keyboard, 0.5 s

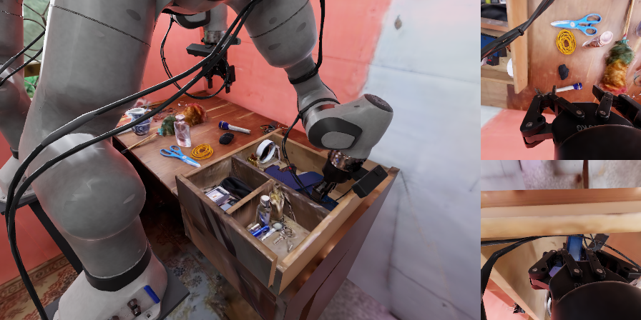R 251 514 532, -14 98 15, -76 -1 -65, 34. L -83 304 931, 0 100 1, -80 0 61, 88. Camera 538, 0 57 82, 100 -1 0

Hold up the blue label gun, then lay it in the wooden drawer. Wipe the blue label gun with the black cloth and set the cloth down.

R> d1 r1 w1 z15
